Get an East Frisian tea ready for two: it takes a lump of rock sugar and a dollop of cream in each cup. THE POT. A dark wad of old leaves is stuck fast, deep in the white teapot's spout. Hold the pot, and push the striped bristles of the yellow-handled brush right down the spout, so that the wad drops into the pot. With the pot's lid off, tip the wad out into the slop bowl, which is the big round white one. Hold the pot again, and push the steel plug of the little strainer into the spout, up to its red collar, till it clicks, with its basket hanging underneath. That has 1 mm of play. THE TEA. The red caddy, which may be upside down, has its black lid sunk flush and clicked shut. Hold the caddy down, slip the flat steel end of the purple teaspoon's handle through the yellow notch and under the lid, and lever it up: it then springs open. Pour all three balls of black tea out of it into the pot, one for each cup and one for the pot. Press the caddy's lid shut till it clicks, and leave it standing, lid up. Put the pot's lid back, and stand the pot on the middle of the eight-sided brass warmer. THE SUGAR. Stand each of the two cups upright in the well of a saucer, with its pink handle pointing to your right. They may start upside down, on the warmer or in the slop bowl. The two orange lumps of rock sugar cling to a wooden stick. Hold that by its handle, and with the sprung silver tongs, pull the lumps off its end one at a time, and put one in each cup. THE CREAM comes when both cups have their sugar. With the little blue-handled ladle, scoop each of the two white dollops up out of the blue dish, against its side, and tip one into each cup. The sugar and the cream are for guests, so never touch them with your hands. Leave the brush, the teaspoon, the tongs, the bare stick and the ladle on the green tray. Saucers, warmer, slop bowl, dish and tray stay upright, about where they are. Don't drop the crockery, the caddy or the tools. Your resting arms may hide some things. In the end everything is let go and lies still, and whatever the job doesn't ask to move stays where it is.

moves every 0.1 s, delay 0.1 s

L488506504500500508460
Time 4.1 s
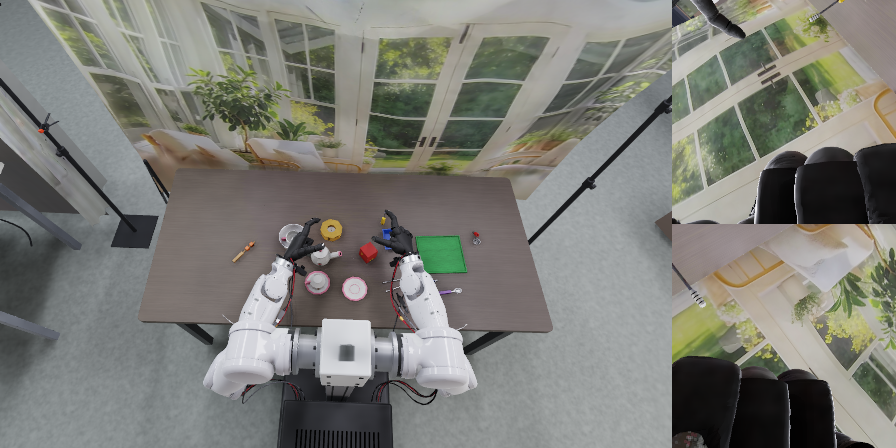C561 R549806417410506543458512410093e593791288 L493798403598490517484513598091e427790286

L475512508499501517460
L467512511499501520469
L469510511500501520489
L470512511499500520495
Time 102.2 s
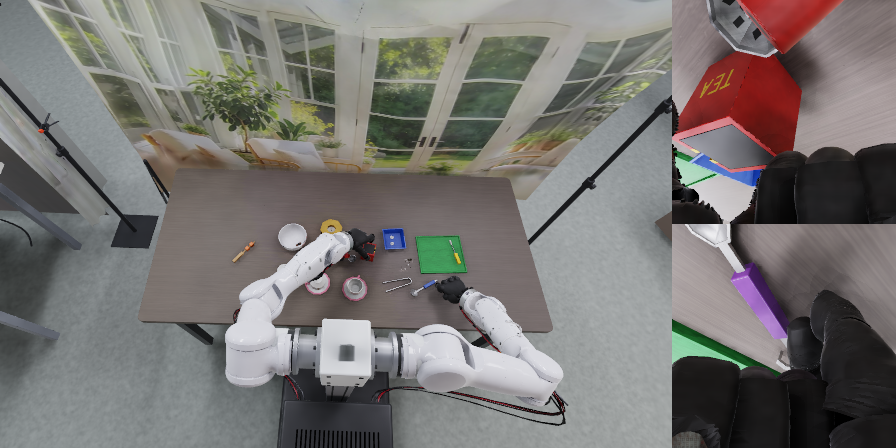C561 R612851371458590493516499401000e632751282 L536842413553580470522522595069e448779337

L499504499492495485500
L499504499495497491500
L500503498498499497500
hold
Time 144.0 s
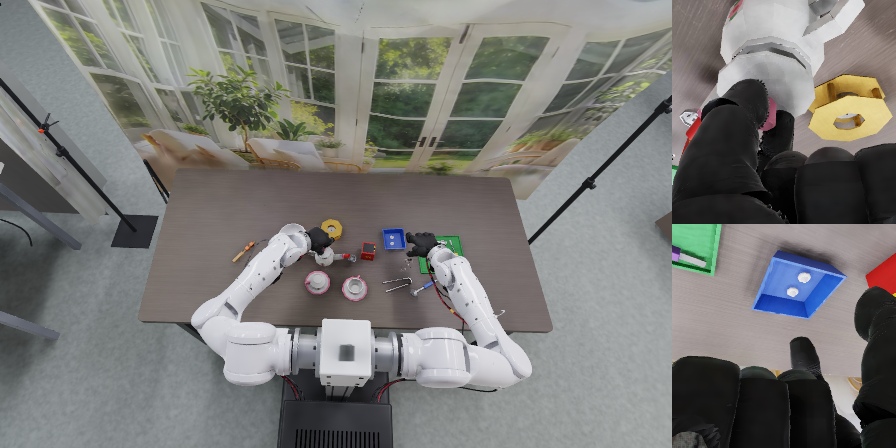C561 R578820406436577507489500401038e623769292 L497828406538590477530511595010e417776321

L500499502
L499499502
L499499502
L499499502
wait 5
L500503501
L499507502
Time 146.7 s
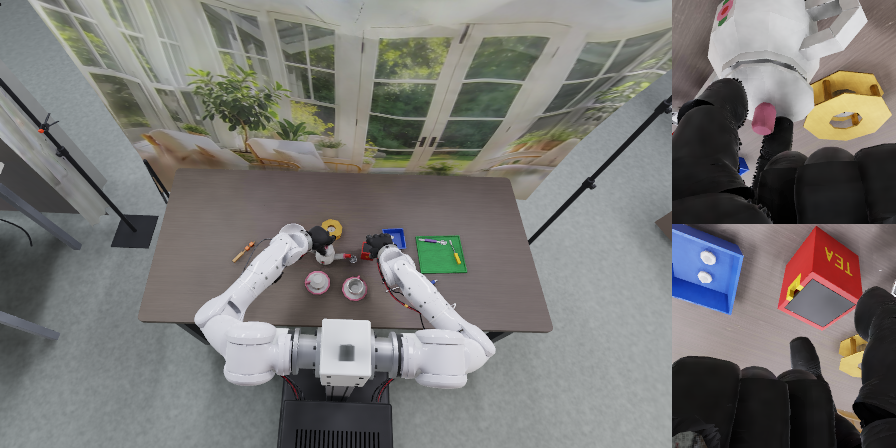C561 R542825405457590507484500401038e604783307 L497830409539590479530509595025e419777322

R457504499499500495500 L499497495
R471502500500500497500 L499497497
R471502499499500497500 L497496500500499498500
R468504500499501494500 L494496500500498496500
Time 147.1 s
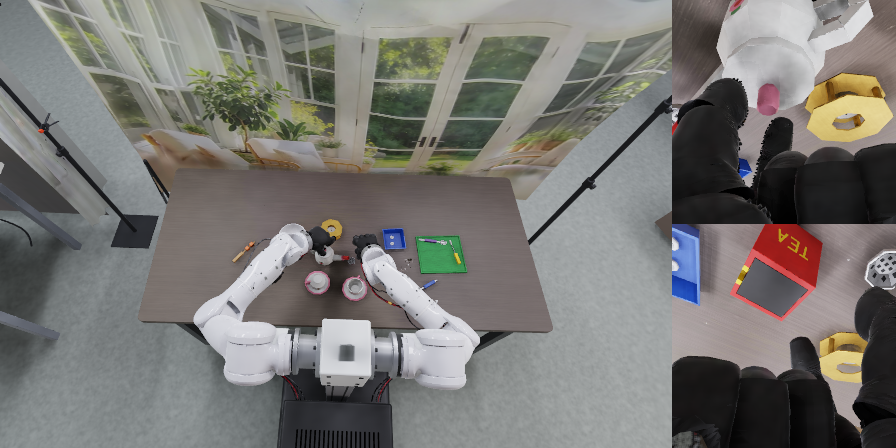C561 R531827405462592506483500401038e596786312 L497829408538590478530510595026e418776322

R457503499499500495500 L492496500500498495500
R471502499500500497500 L495498499500499497500
R474507499500500497500 L492500500500498494500
R475512500499500496500 L489501500500497491500
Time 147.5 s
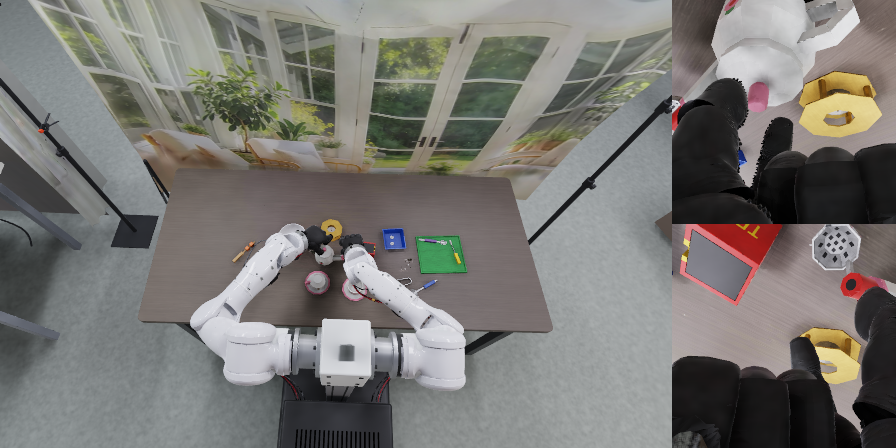C561 R519829405469595506482500402038e586787318 L495828408544587480529508596026e416776320

R472512498499500496500 L484504501500496492500
R483506500 L490503500500497495500
R491502499 L489502500499497492500
R498500500 L487501501500496490500
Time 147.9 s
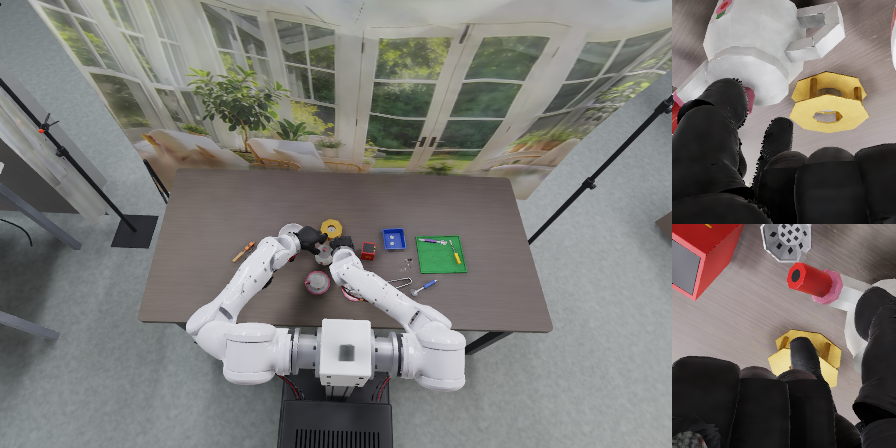C561 R511832405473596505482500402038e579788321 L491828409555582482525504597026e414776316

L483505501500495492500
L491504499499498495500
L494505499499499496500
L495505500500498496500
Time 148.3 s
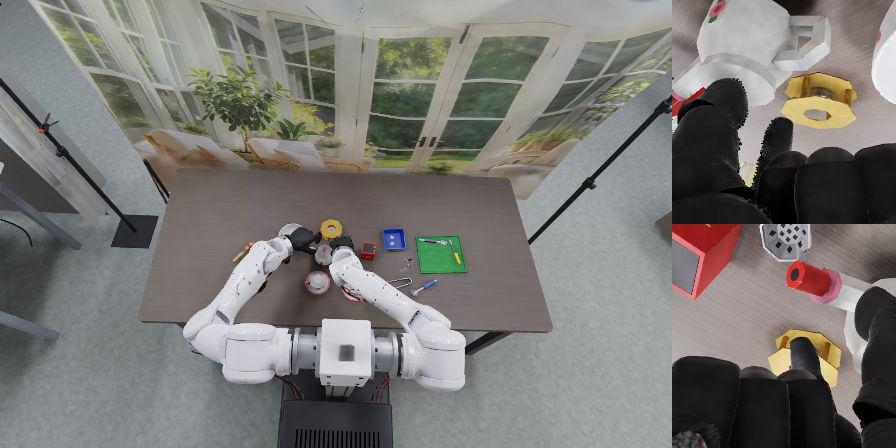C561 R511832405473596505482500402038e578788321 L486828410564575485521501598026e413777313

L494508500500498496500
L495507499500498496500
L495507500499498496500
L496506499499499497500
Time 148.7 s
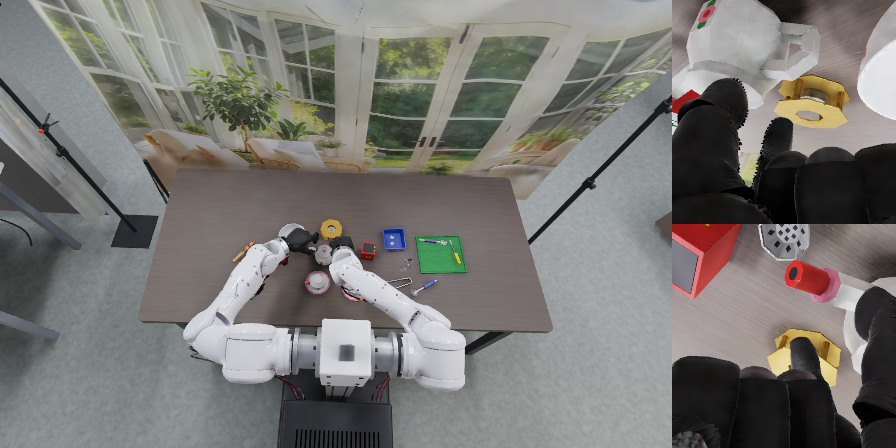C561 R511832405473596505482500402038e578788321 L484831410569572487519500598026e413777312

L498504499
hold
hold
hold
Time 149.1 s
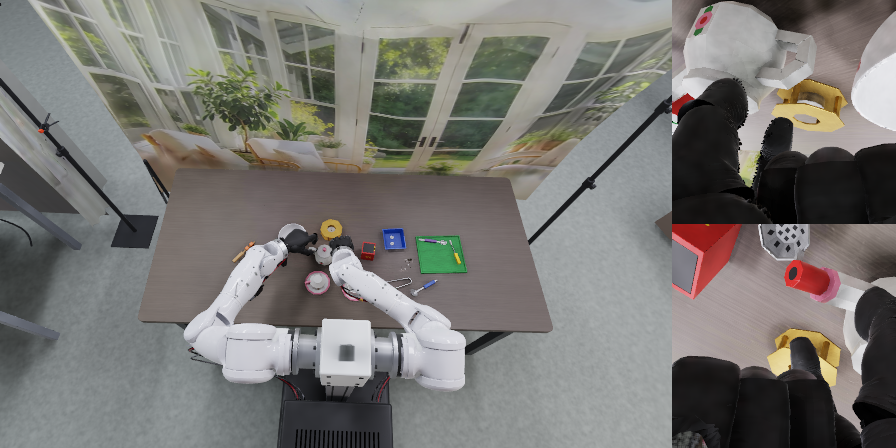C561 R511832405473596505482500402038e578788321 L484832410569571487518500598026e413777313

R499506499500505500500 L501505502500505500500
R498510498500509500500 L501509506500510500500
R496512495499509500500 L499510509500509500500
R498508497499505500500 L499506507500505500500
R499507498 L499506503
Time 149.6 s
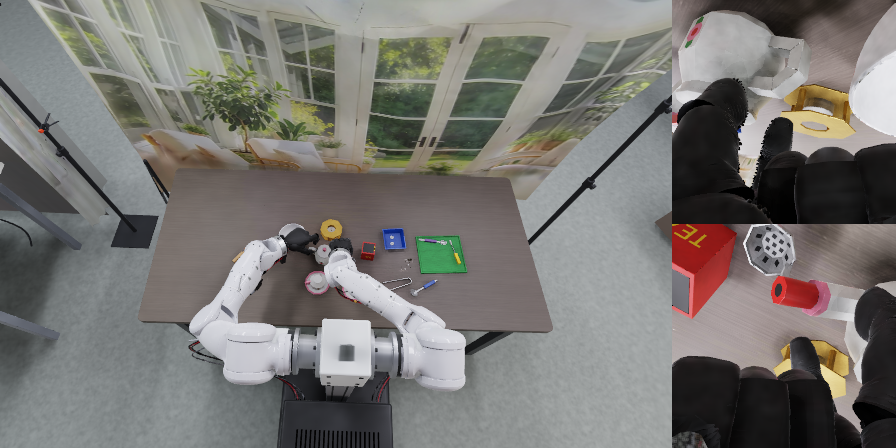C561 R511835404474596508471501404038e574789320 L484835412568571480529500596026e416777317

R500507500 L500507501
R500508500 L500508499
R500507500 L501507499
R500508499 L501507500
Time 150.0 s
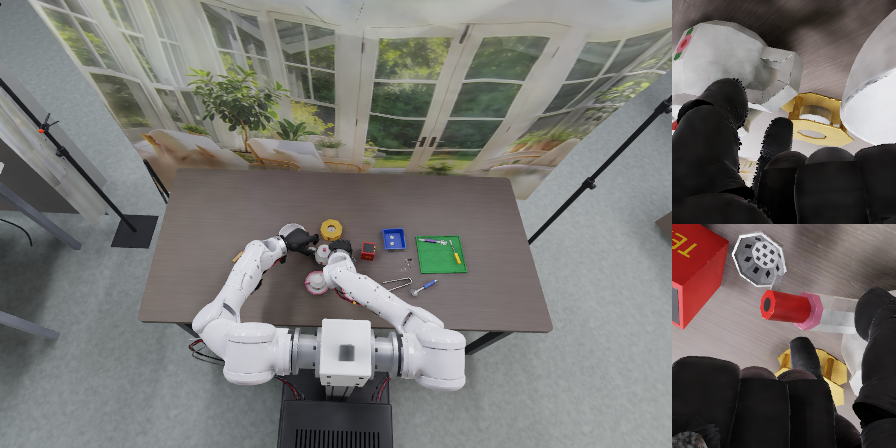C561 R510838404474596508471500404038e573789320 L484837412568571479530500596026e418778319

R500505499 L501505500
R500502499500501500461 L500502500500501500473
R500500500500501500461e496502497 L500500500500501500473
R500500500500500500488
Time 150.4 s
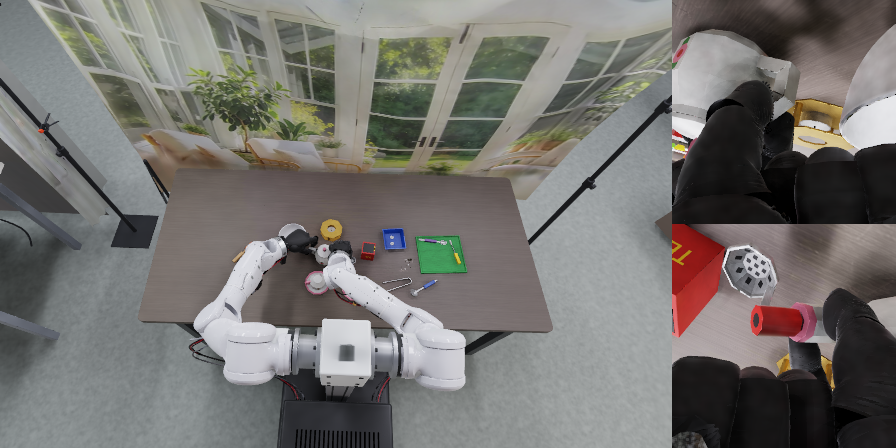C561 R510840404474596509470501405016e573790319 L484839412568570479530500595008e418778320

R500501500499500501487
R500501500499500501487
hold
hold
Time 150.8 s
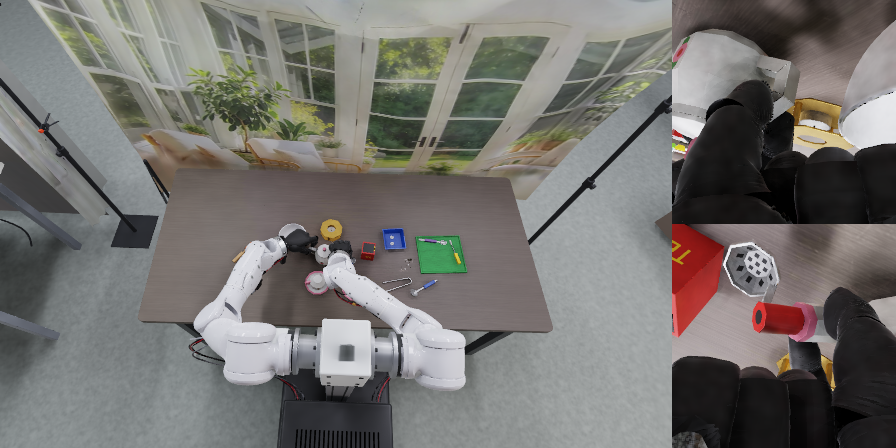C561 R510840404474596509470500405016e572790319 L484839412568570479530500595008e418778320

hold
hold
hold
hold
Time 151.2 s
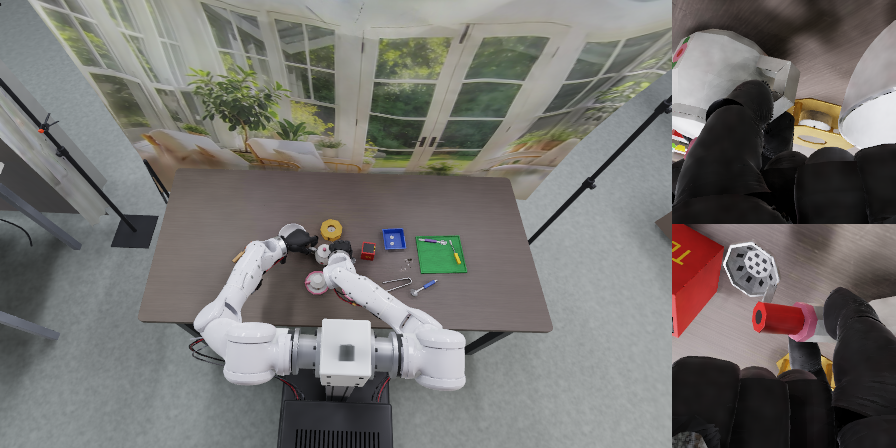C561 R510840404473596508470500405016e572790319 L484839412568571479530500595008e418778320

hold
hold
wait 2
R500486499 L500487500
R500472499 L500473500
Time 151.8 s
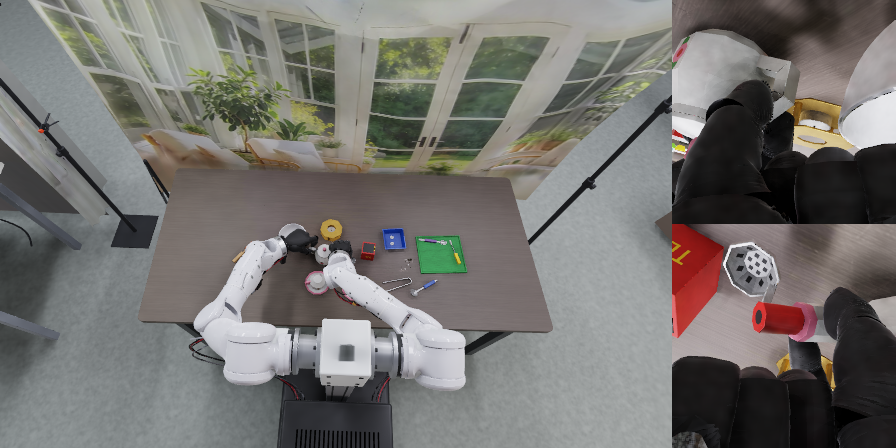C561 R511839403473596508470499405016e572790319 L484838412567571478531500595008e418778320

R500461508502498500490 L500461506502498500496
R501460513502497500490 L500460510502497500496
R504472524502496500490 L503472520501496499496
R507484534502496500490 L505484529502495499496
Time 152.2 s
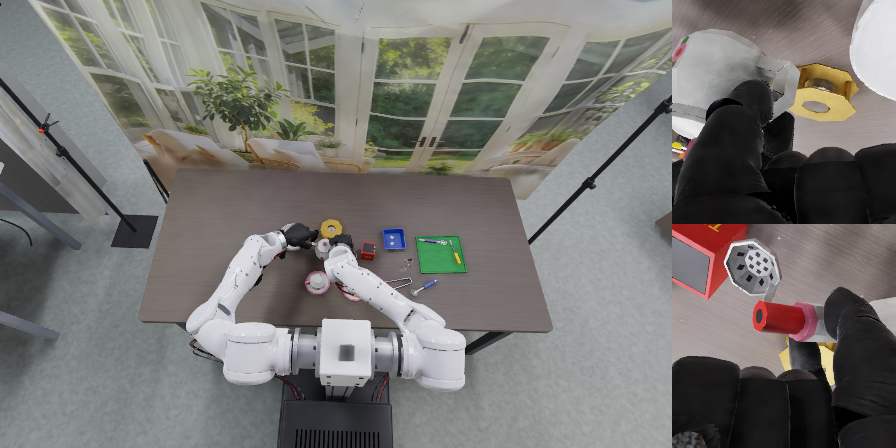C561 R511828406473596506473499404016e574788323 L484827414567571479528501596008e415776319

R507491529501497500490 L506491524501496499496
R507494529501497500490 L506494524501496499496
R507496535502496499490 L506496529501496499496
R508496532502497499490 L506496527501496499496
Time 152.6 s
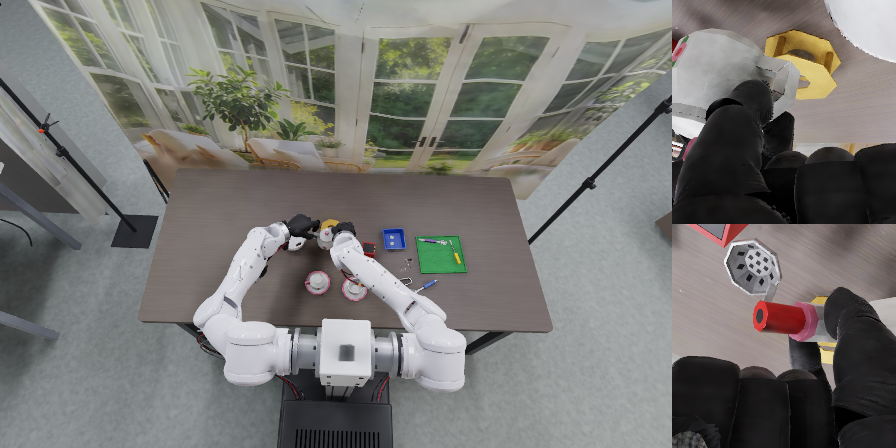C561 R513825417473596505479499402016e574784328 L486824424569571484522501598008e419776324

R507495529501498500490 L505495525501496499496
R506496527501498500490 L505496523501497499496
R506495525501498500490 L505496521501497499496
R504496521 L503496517
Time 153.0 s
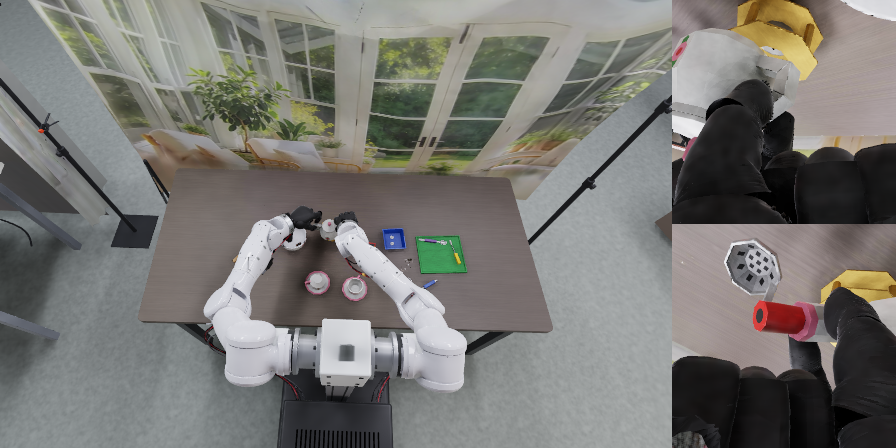C561 R515825428473596504483500401016e573781333 L488824433570570488517500598008e425775330

R503496516 L503496513501498500496
R503498513501499500490 L502498510
R503500511 L502500509
R502500509 L502501508501499499496
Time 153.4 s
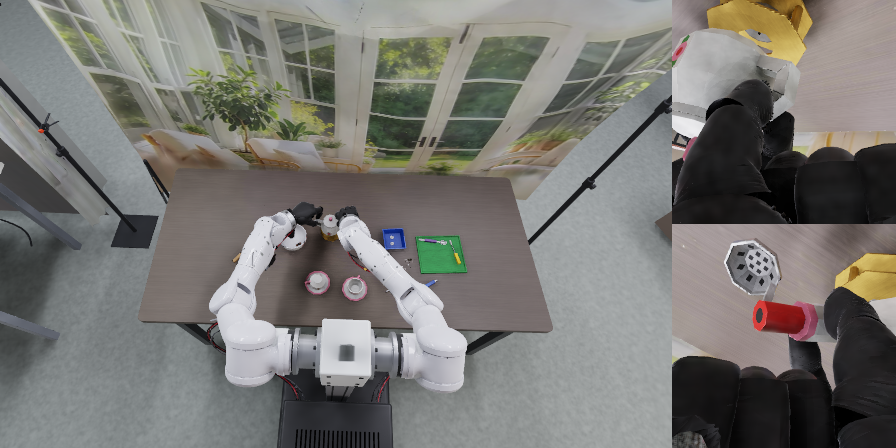C561 R517826433473596504485500401016e571779336 L489825438570571489515500599008e429774334

R502500509501499499490 L501501507
R502500509 L501501507
R502500509 L501501507
R501499507 L501500506501499500496
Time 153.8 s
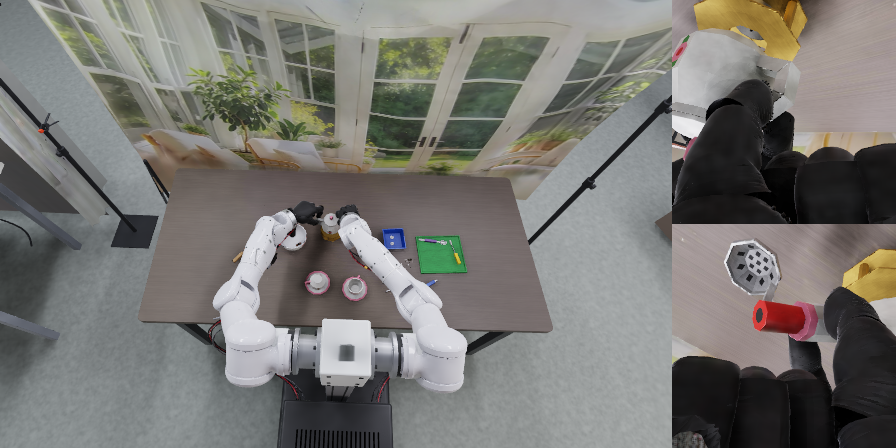C561 R517827436474596503487500401016e570778337 L490826440570570490514500599008e431774336

R501498504 L500498503
R501497503 L500497502
R501497503 L500497502
R501497503 L500497501
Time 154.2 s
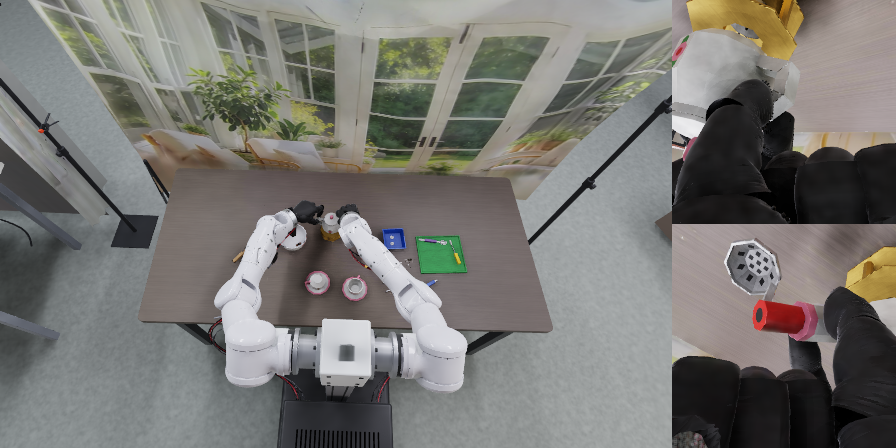C561 R517827437474596504487500401016e570778337 L490826441570571491514499599008e432774337

R501496502 L500497501
R501496502 L500497501
R500497502 L500497501
R500497502 L500498501
R500497502 L500498501
R501497502 L500498501
R501497502 L500498501
R500497502 L500498501
R500497502 L500498501
R501497502
R501498502
R501498501
R501498501
R501498501
R501498501
R501498501
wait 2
R500505500 L500506499
R500510498 L500511497
R501512497 L500514497
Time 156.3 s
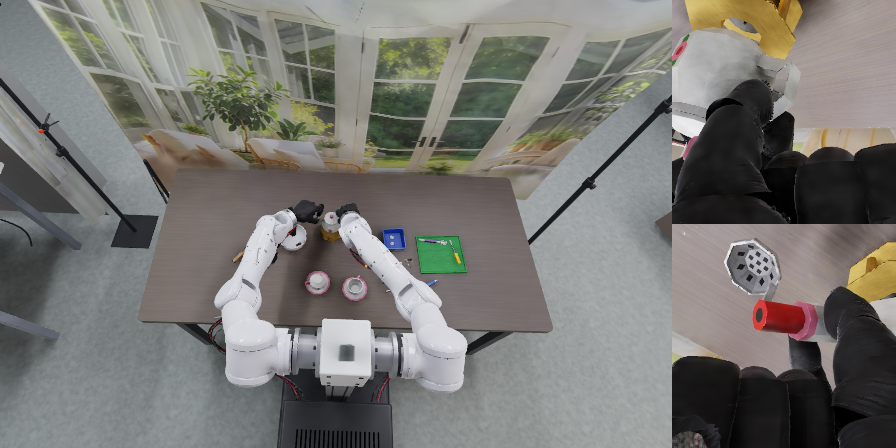C561 R517828437473596505486501401016e570778337 L490827441571570492513498599008e432774337

R501511498 L500513497
R500508500 L499509499
R500506500 L499507499
R500504500 L500505499
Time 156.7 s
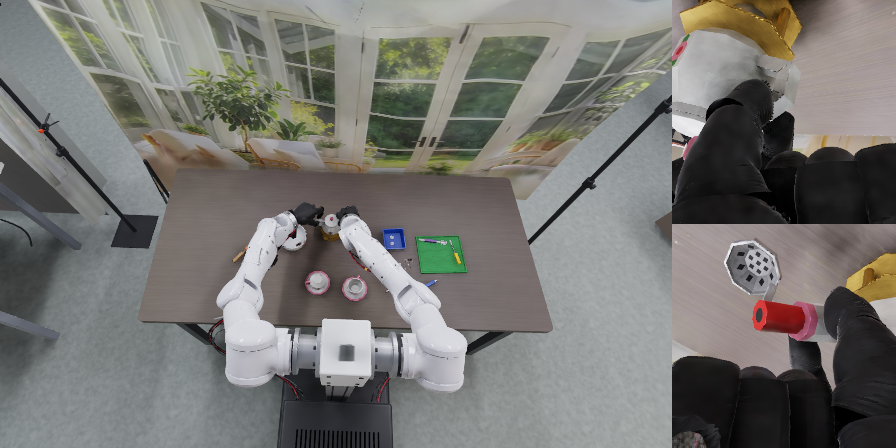C561 R517831437473596504486501401016e569778336 L490829441571570492513498599008e433774337

R500503499 L500505499
R500502499500499500523 L499504499499500500524
R500502500500499500523 L499503499499500500524
R500501500500500500517 L499502499499500501516
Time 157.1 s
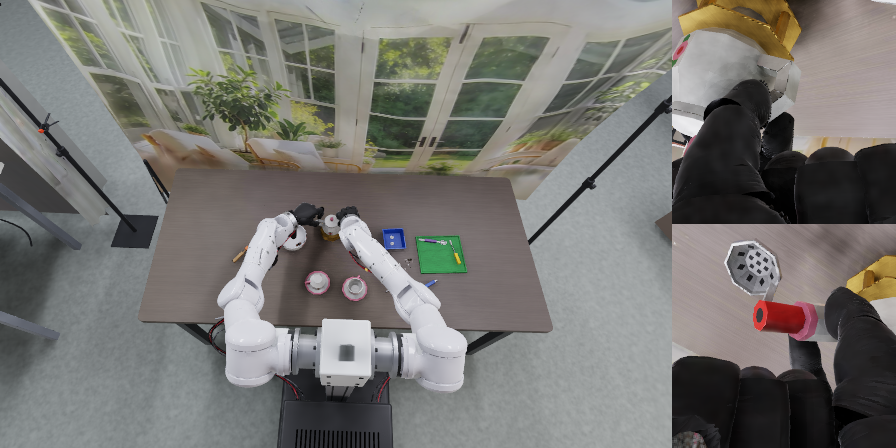C561 R518831437473596504487501401024e569779336 L490830440571570491513499599017e434774337

L500502499
hold
L499502500
L499502500
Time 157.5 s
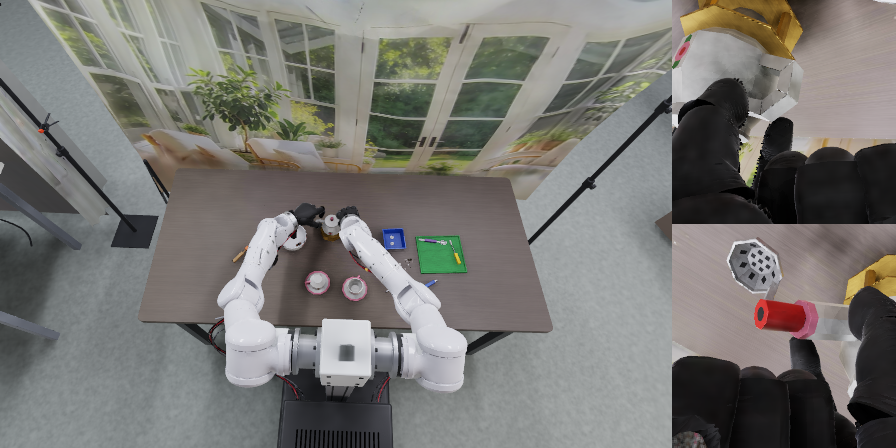C561 R518831437473596504486501401034e570779336 L490830440571570491514499599025e433774337

R499491499 L499493499
R500480498500499500500 L499484499
R501477492501494500540 L498486485500498504540
R504484484501489500540 L497495470500496508540
R506495478501487499519 L500504460500496509528
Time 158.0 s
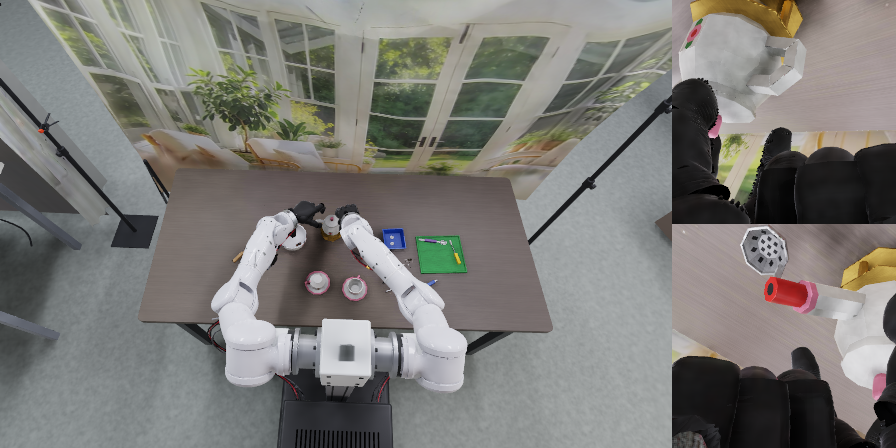C561 R517825434473596503492501400063e573779336 L489825438568573493510500599054e428775333

R506500477501487498500 L501506460500497509512
R505501477500487499500 L500507459499497509506
R503501485500492499500 L500505473499498506500
R504501486501492499500 L501506473499498506500
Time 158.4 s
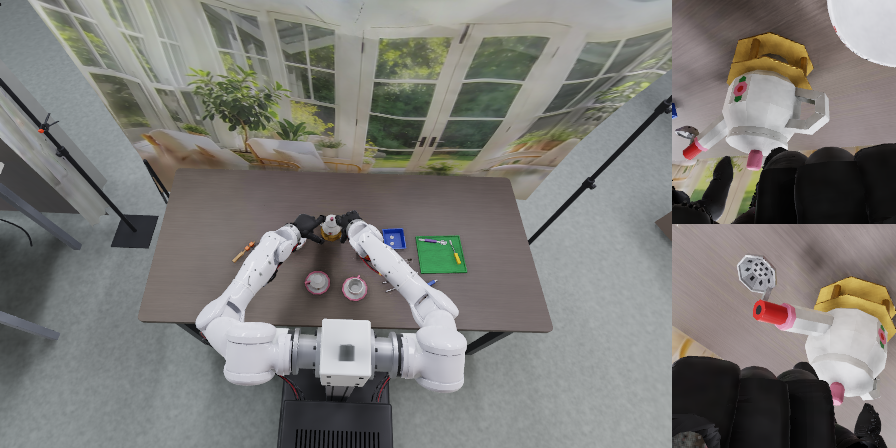C561 R519824425475597499510501401074e584780330 L489827422558581496505501600075e418778319

R503500480501488499500 L498507468500496509500
R506502477500487499500 L499509459499496510500
R504502485500492499500 L502507472499499506500
R504501485500492499500 L501506473499499506500
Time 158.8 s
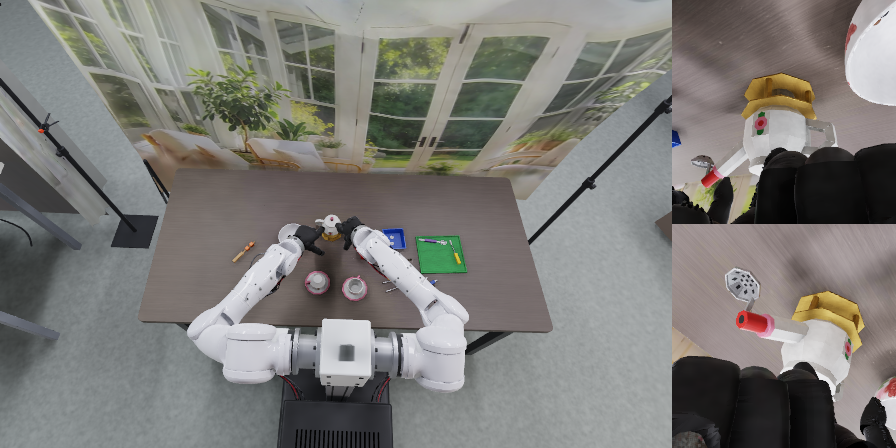C561 R520824419476597496524502403074e591780327 L488829412549587500499501600075e414778313

R503500480500489499500 L497507468499496509500
R505501477500488499500 L500508459499496509500
R503501485500492499500 L502506473499498505500
R504501485500492499500 L501507473498498506500
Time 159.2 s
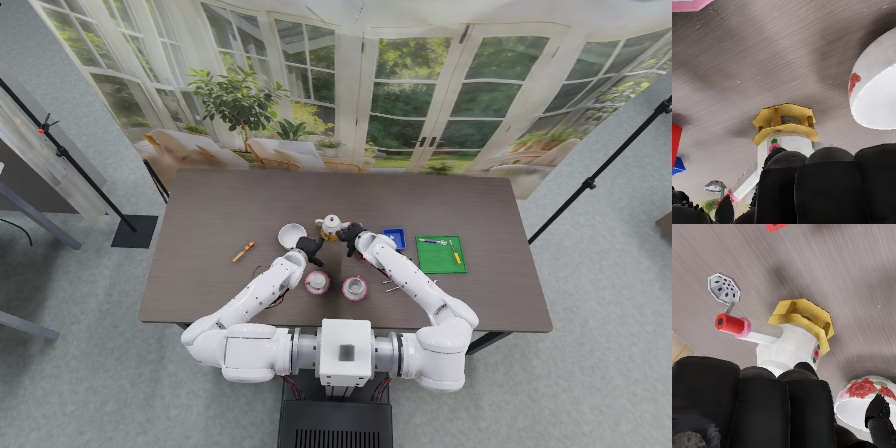C561 R521824412478597493537502407074e597779324 L487830401539592502494501600075e411778307

R503500481501488499500 L497507469499496509500
R505502477501487499500 L500508459499496509500
R504502485500492499500 L501506473499498506500
R504502482500491499500 L502511474498499505500
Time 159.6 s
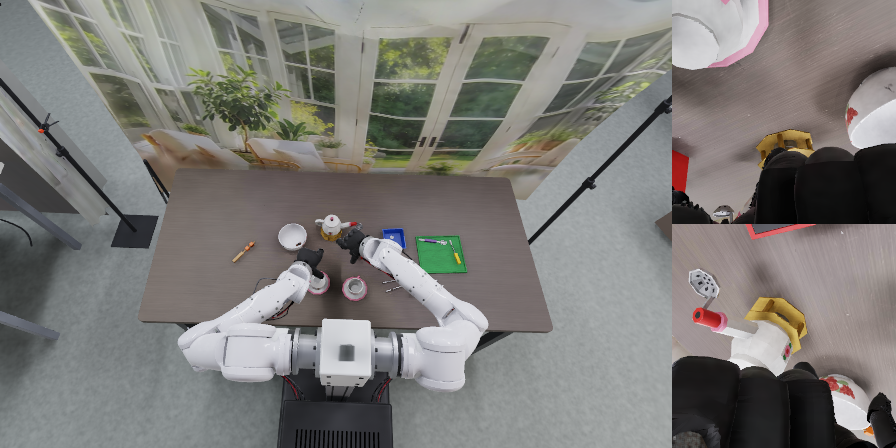C561 R523824405480598491550503413074e603777321 L486832389529596503488500599075e410777303

R504500475500486499500 L497516472499497508500
R505501477500487499500 L500517471498497506500
R506501475500486499500 L502509484
R506501469500482498500 L502503495
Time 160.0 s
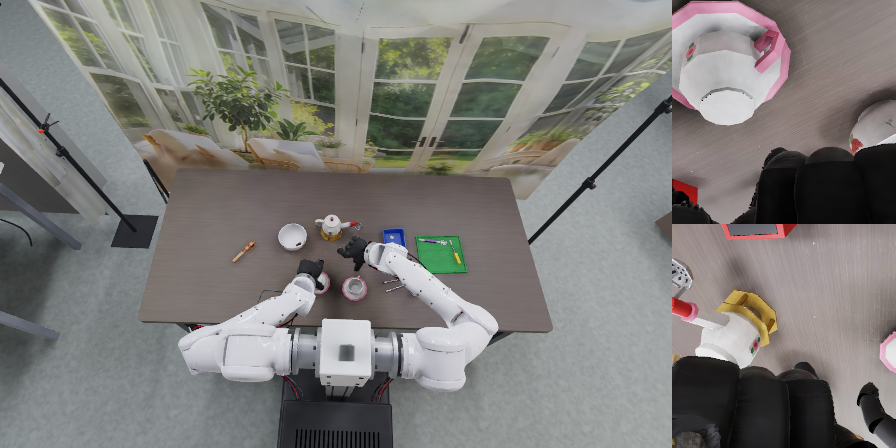C561 R524823397482598488564503423074e609774318 L485837381521598503484500599075e410778301

R508503466500481498500 L500501498
R507504468501481498500 L500502498
R507513473501481498500 L500502498
R505518480500483498500 L499502499
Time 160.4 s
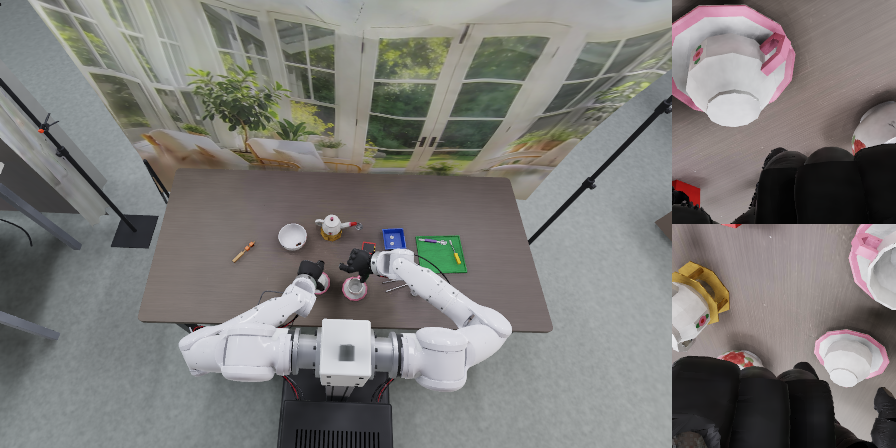C561 R525824384488598486583502444074e615770315 L485837380521598503484500599075e410778301

R505516488499489498500 L499502499
R503513494500493499500 L499502498
R502513496500495499500 L499502498
R502513496499496499500 L499502499
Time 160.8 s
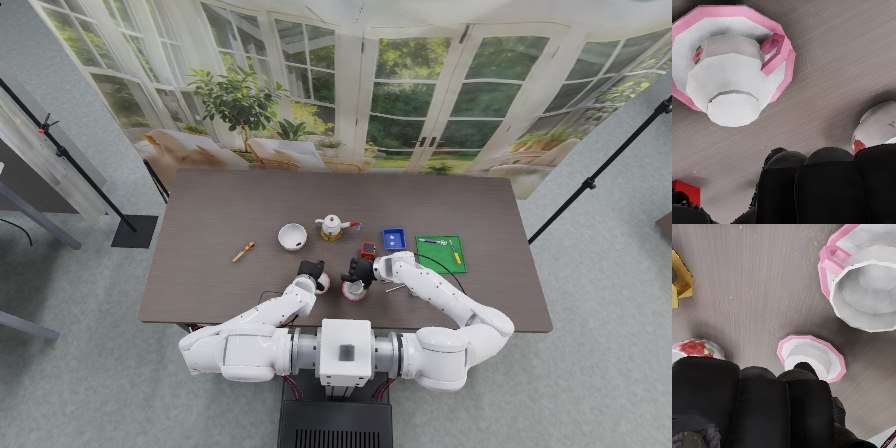C561 R527830380492598485590501457074e616768315 L485837380521598503484500599075e410778301

R500510497500496500500 L499502499
R500509497500497500500 L499502499
R500508497499497500500 L499502499
R500508497499497500500 L499502499
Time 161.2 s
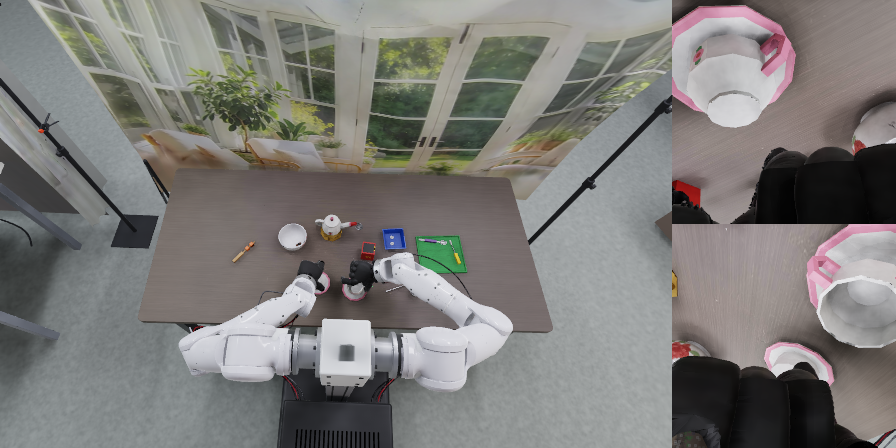C561 R527834379493598484592501462074e616769315 L485837380521598503484500599075e410778301

R501508498500497499500
R500505498
R500502498
Re502496503
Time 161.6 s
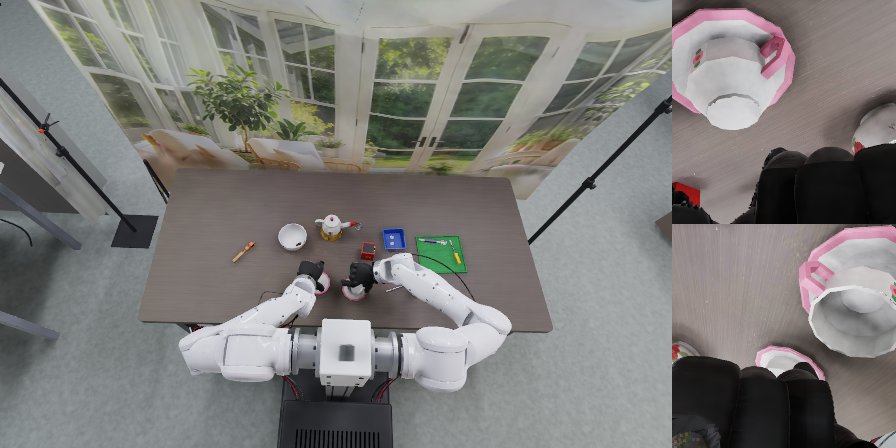C561 R527836379494599484593500464074e615769316 L485837380521598503484500599075e410778301

Re502496503
hold
hold
hold
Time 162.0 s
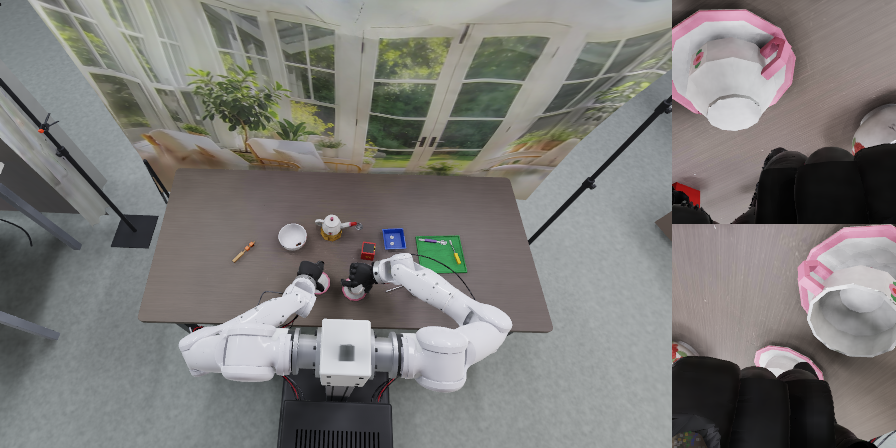C561 R527837378494599484594500465074e616768316 L485837380521598503484500599075e410779300

R500507500 L500509500
R499513500 L500516500
R499514499 L501518498
R499510498 L501512498
R499508499 L501509499
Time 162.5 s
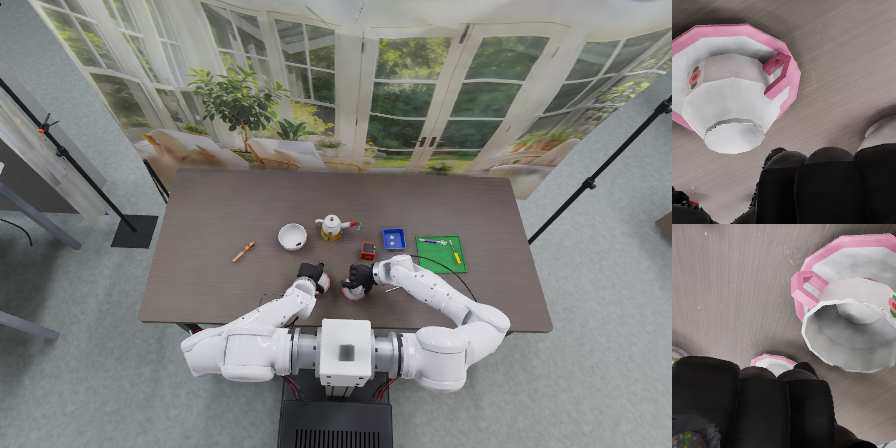C561 R527840378494599484594500465074e615769317 L485842380520598503484500599075e411780300

R499507499 L501509500
R499507499 L501509499
R499507499 L501508499
R499507499 L502507499
